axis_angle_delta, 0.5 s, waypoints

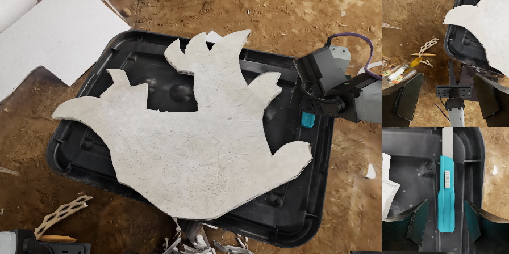R 391 -252 41, 62 -20 -75, -28 -96 3, 61. L 278 447 302, 47 -1 -88, 0 -100 1, 87. Camera -1 0 709, 44 8 -90, 3 -100 -8

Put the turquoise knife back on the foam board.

right position: 0.0 0.0 -0.4; rotation: -0.04 1.00 -0.05 0.6; gripper: 6.1
left position: 0.0 0.0 0.0
